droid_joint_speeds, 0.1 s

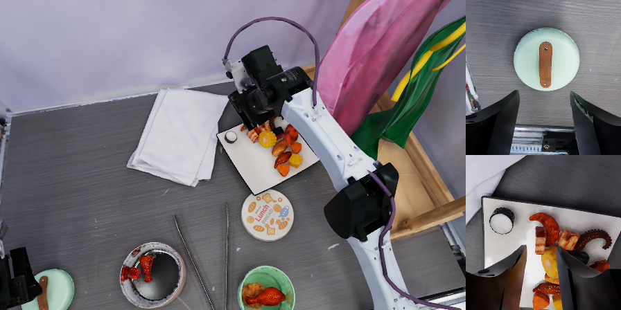R joints 16 148 148 -61 -4 -10, 553 -144 90, 44 20 -87, 44 -90 2, 35. L joints 25 83 61 -52 7 22, 250 418 102, 29 1 -96, 5 -100 1, 57. Camera 147 2 769, 42 -10 -90, -22 -98 0

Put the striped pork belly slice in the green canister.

[-0.01, 0.00, 0.00, -0.03, -0.03, -0.02, 0.61, 0.00, 0.00, 0.00, 0.00, 0.00, 0.00, 0.34]
